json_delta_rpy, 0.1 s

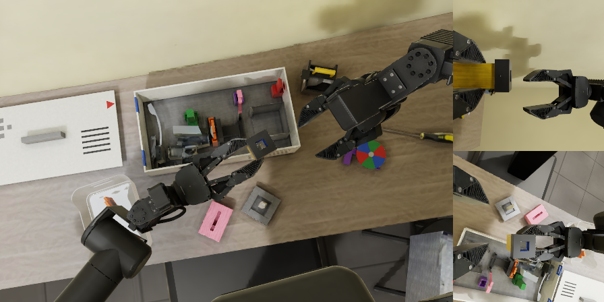R 318 -135 322, -17 46 -87, 93 36 0, 54. L 317 -38 244, 33 -93 16, -94 -34 -1, 33. Camera 202 34 990, 16 -3 -99, -16 -99 0

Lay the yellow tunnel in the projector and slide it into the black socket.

{"right": {"position": {"x": -1.4, "y": -10.9, "z": -1.7}, "rotation": {"roll": -0.1, "pitch": -0.1, "yaw": 0.4}}, "left": {"position": {"x": 1.6, "y": 0.2, "z": -3.9}, "rotation": {"roll": 2.0, "pitch": 0.5, "yaw": -0.3}, "grip": 0.00}}
